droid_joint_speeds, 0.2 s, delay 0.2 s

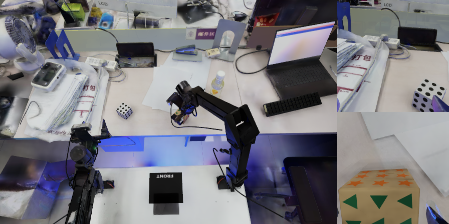R joints 29 107 75 -45 -4 -18, 331 -98 45, 14 18 -97, 75 -66 -1, 87. L joints -2 1 1 -1 -3 -5, 248 307 158, 100 3 -8, 4 -100 9, 88. Camera -143 -30 951, 48 1 -88, -3 -100 -2

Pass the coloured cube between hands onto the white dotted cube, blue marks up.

[0.00, 0.02, 0.02, -0.02, -0.01, 0.00, 0.48, 0.00, 0.00, 0.00, 0.00, 0.00, 0.00, 0.00]
